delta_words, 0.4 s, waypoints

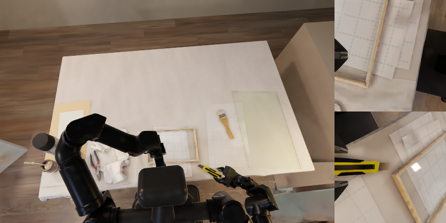R 272 1147 106, -56 76 32, 49 -1 87, 43. L -64 1060 203, 0 100 1, -96 0 -27, 0. Camera 1184, -1 92 40, 100 1 0

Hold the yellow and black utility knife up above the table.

R right 2 down 4 tipaway 0 open 1 L right 1
